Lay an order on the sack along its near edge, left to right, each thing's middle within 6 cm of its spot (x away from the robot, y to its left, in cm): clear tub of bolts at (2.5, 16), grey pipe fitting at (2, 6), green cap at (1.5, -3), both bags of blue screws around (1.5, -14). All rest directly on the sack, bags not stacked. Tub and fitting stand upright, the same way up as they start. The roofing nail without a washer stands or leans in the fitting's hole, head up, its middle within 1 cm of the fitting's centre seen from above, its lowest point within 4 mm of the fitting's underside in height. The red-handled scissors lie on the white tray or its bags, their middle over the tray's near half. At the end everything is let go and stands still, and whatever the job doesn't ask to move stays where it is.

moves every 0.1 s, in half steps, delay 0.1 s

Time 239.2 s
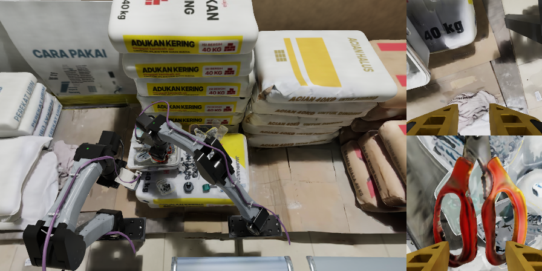C561 R460732362490599505536499593043 L430710318501600501459501409022

R483522519514504505500
R487520517510506506500
R491520514506506504500
R492514510504506504500
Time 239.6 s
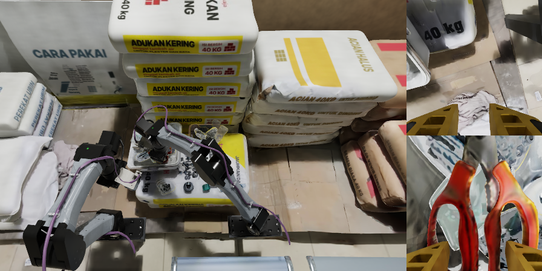C561 R460736362490599509535495594043 L430710318501600501459501409022

R492508510504506504500
R492508510504506504500
R494508508504506504500
R492508508504506504500
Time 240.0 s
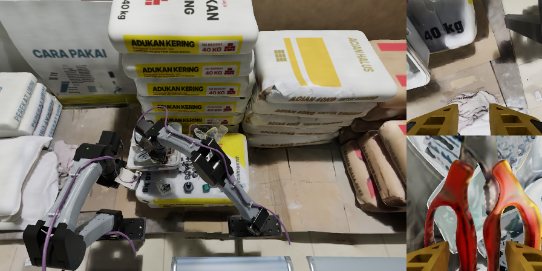C561 R460736363490599509535495593043 L430710318501600501459501409022

R494506508502506504500
R494504508502506504500
R494504508502506504500
R494504508502506504500
R494504508502506504500
R494504508502506504500
R494504508502504504500
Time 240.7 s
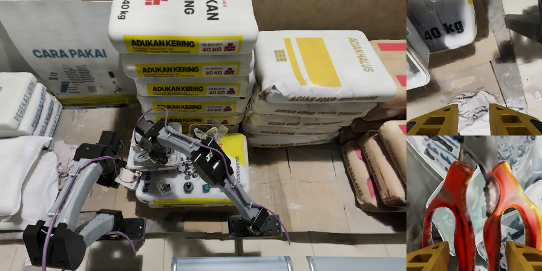C561 R459736363490599509535495593043 L430710318501600501459501409022

R496504506
R498504504
R500504504
R500504502
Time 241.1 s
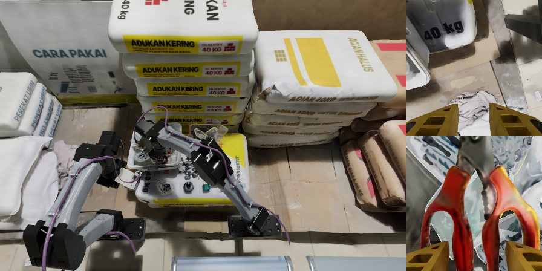C561 R459737363489599510537494593043 L430710318501600501459501409022

R500504502
R500504502
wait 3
R502502502500502500492
R500502500500500500492
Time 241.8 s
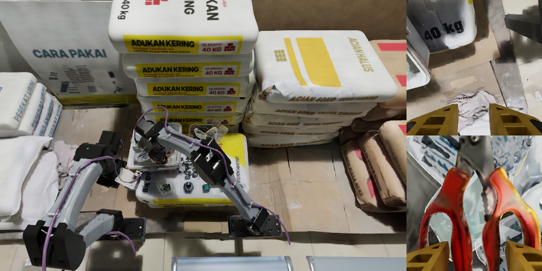C561 R459737363488599511537494593042 L430710318501600501459501409022

R500500500500500500484
R500500500500500500484
R502500500500500498484
R500498500500500498492
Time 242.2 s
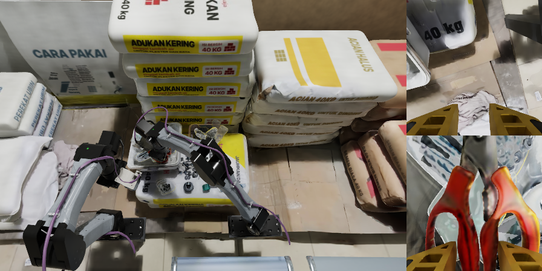C561 R459737363488599511537494593031 L430710318501600501459501409022

R502498500500500498492
R502498500500500498492
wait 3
R498474504504500504490
R492450506507500510490
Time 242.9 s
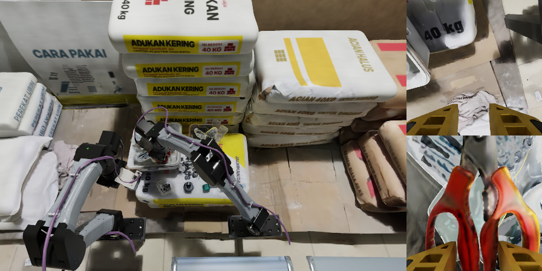C561 R459737363488599511537494593030 L430710318501600501459501409022

R488416509511500517490
R485384511517500521490
R483342513523500529490
R483304513528500535490
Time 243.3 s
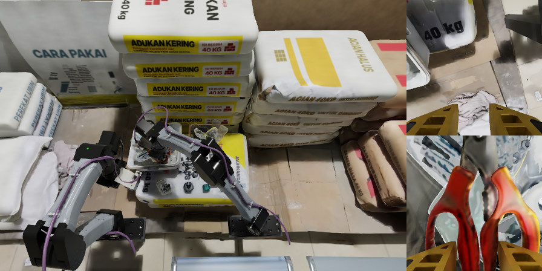C561 R458735364487598512537494593030 L430710318501600501459501409022

R512322503518504531490
R545362488509506522490
R594408469493512514490 L517504529500494498500
R628434458484516509490 L533508560500490496500
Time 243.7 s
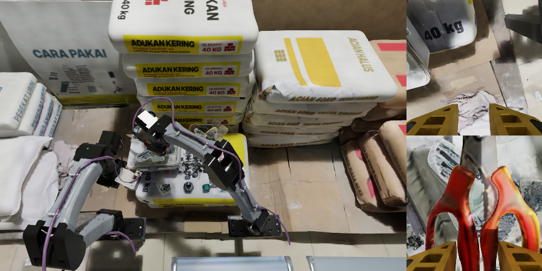C561 R459717363477595519538491592030 L430710318501600501459501409022

R646438457483522513490 L553508601500480494491
R647428453489524517490 L567506636506470492491
R643430449497526522490 L567498647510462493490
R635440449503526524490 L561490645512458495495
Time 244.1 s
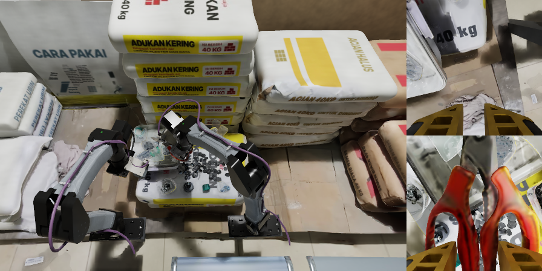C561 R488715356483598511550499586030 L436712331500600495466495406011

R628452454509526522490 L559508635510458495500
R622460464513526523490 L560532625508460492500
R591462476515520521490 L553568597504468492494
R563466487515514521490 L546586576506474492494
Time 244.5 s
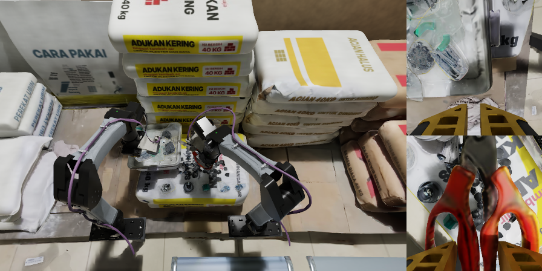C561 R514713346483598512564502577030 L443715351501600497483498401003

R522468497513504519490 L537580556508482494500
R500472502511498517490 L532570542508486494500
R488470505511494515490 L523550525506490494500
R486470505511494515490 L517534515502494494500
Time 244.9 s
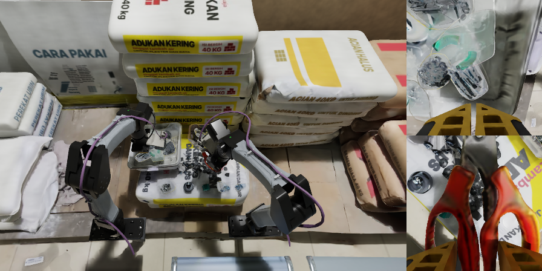C561 R521713344482597515569502572030 L447725359502600499491500400000

R486470507511494515490 L515522511502496494500
R486470505511494515490 L514518507
R488470507511494515490 L512518503
R488470507511494515490 L512518501
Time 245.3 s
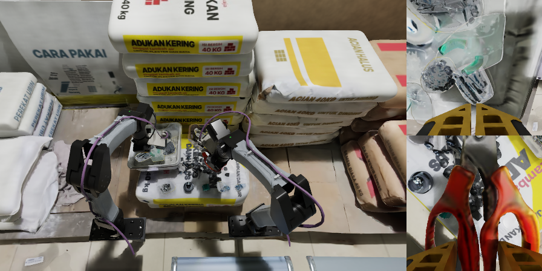C561 R521713344482597514569502572030 L447726360502600501493501400000

R488470507511494515490 L512518501
R488470507511494515490 L512518501
R488470507513494515490 L512518501
R490472507511494513490 L512518501
R490476505511494511490 L512518501
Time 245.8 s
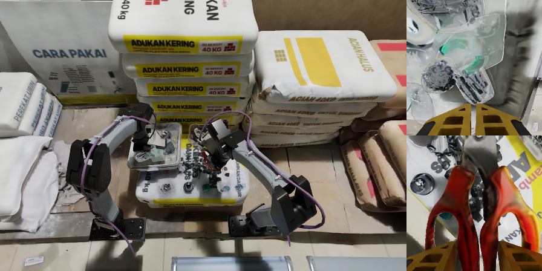C561 R521712344480597515569503572030 L447726360502600502493502400000

R492478504510494508490 L512518501
R492478504510496508490 L510518498
R492478504510496508490 L506512498
R492478504510496508490 L504506498
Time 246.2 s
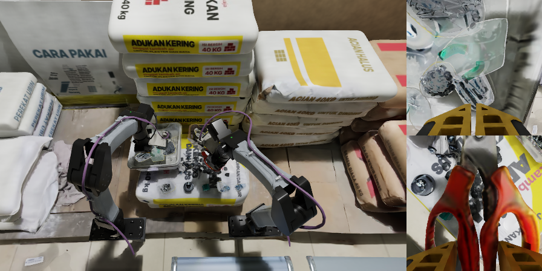C561 R520712344479597515569503573030 L448728360504600501494501400000

R492478504510496508490
R492478504510496508490
R492482504508496508490
R494490504504496506490
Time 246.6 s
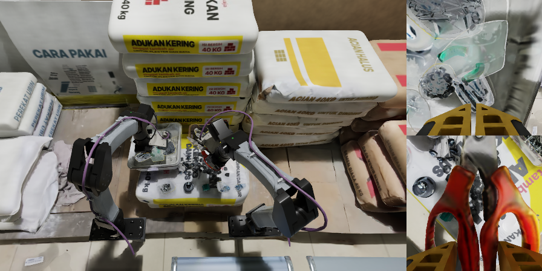C561 R520710345477596518568503573030 L449729360504600501494501400000

R496498502
hold
hold
hold
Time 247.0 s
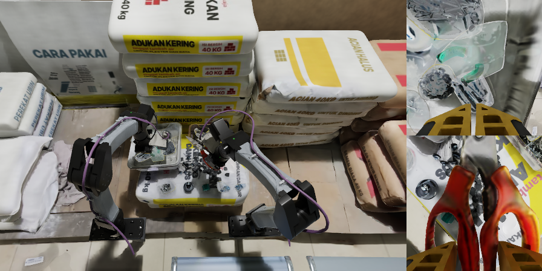C561 R519709345475595519567503574030 L449729360504600501494501400000

L509520510502500500500
L521538519504500498500
L523550519
L519550513
L511538513502498500500
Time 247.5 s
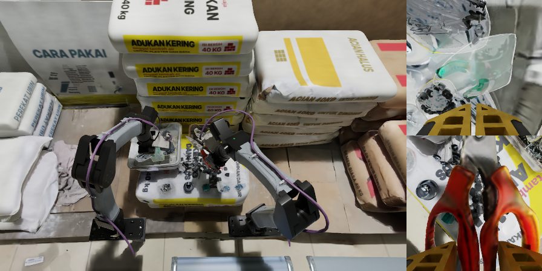C561 R519709345475595519567503574030 L451735361504600500493501400000

L507528512
L503520510
L502514508
L500510504
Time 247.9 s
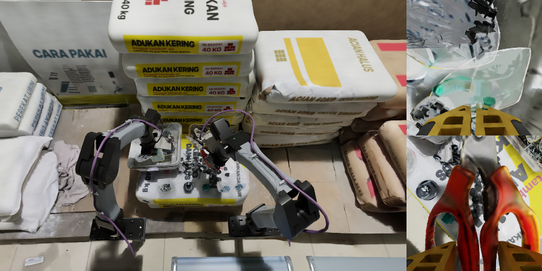C561 R519709345475595519567503574030 L453739362504600501494501400000

L498510502500500502500
L498510502
L498508502
L498508500
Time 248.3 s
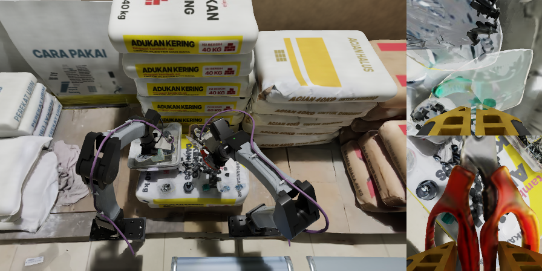C561 R519709345475595519567503574030 L453740362504600501494501400000

L498506502
L498506500
L498506502
L498506502
L498506502
L498506500
L498506502
L498506502
L498506500
L498506502
L498506502
L498506502
L498504502
L498504502
L498504502
L498504502
L498504502
L498504502
L508494500502502496500
L520486501502502492500
L528480499505504488500
L534476498505506486500
L540476496505506484500
L544474494503508482500
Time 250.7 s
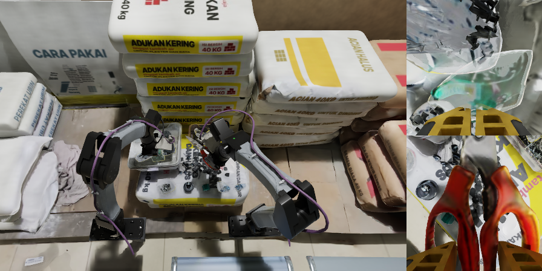C561 R519709345475595519567503574030 L453740362505600501493501400000

L544474494503508482500
L544474492503508482500
L542474494503506482500
L538474494503506482500
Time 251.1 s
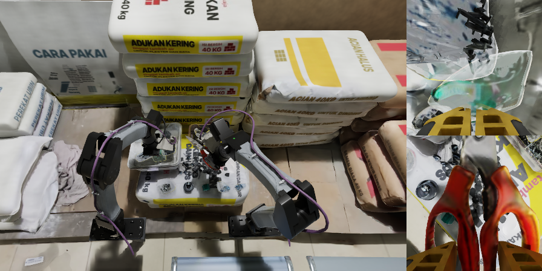C561 R519709345475595519567503574030 L455740362505600502491502400000

L534474496501504482500
L532476496501504484500
L530476495501504484500
L530476495503504484500
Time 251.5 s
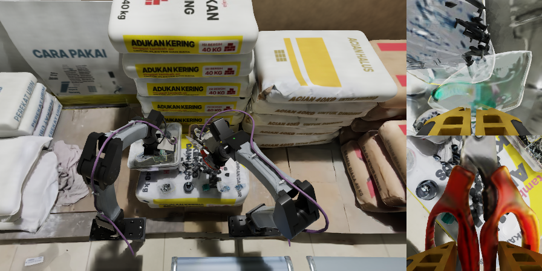C561 R519709345475595519567503574030 L456739361506600502491502400000

L530476495503504484500
L530476495503504484500
L522470501507502488500
L514462509510502491500
L511440517518502491500
L509420522526500491500
L513390527535500488500
L513368527541502486500
L527394529528498493500
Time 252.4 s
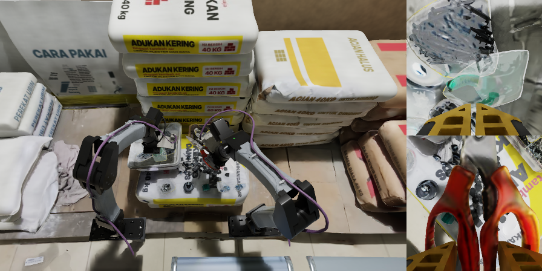C561 R519709345475595519567503574030 L457732363509599510490511401000

L538426532512494505500
L546474532499492512500
L537510528491488518500
L510532508491488516500
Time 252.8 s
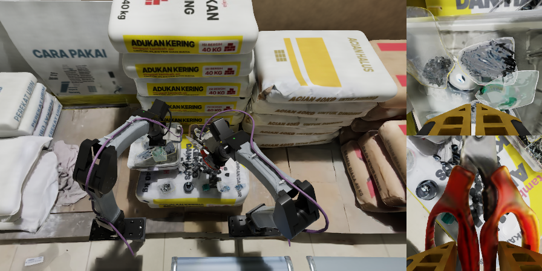C561 R519709345475595519567503574030 L466724369511598518490519402000

L492528502495490514500
L486502503502492508500
L488492503504496506500
L490490503504498504500
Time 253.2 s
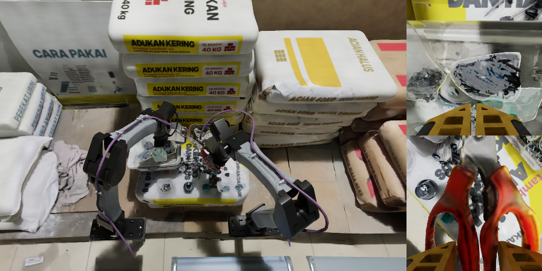C561 R520709345475595518567503574030 L467730370506599513493513401000

L490490503504498504500
L490490503504498504500
L490490503504498504500
L490490503504498504500
L490490503504498504500
L492490504
L494490502
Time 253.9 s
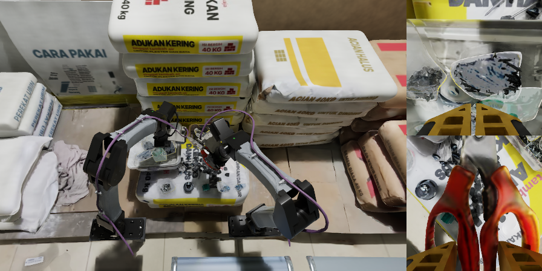C561 R520709345475595518567503574030 L467730370505599513494513401000

L496490502
L496490500
L498490500
L498490500
L498490500
L498490500
L498490500
L498490500
L498492500
L498492500
L498492500
L498492500
L498492500
L500492500
L500492500
L502506504
L504522508504500498500
L504532508
L504540506
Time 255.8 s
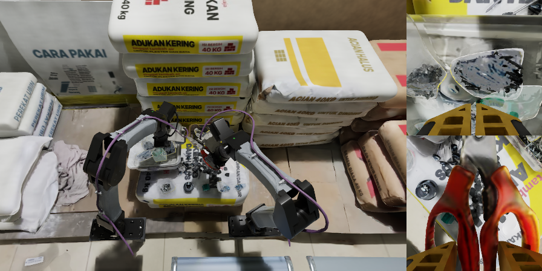C561 R520709345475595518567503574030 L467730370504599513494514401000

L505538510
L507536512
L505536510502500500500
L504538508
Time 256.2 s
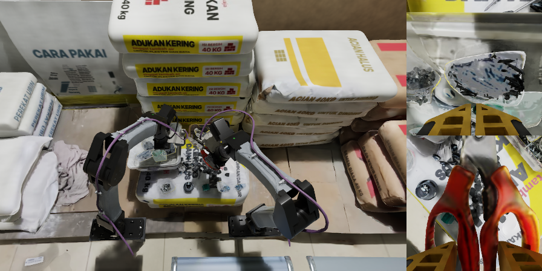C561 R520709345475595518567503574030 L466733369504599514494515401000

L504536506
L502534502
L502530504
L504528504
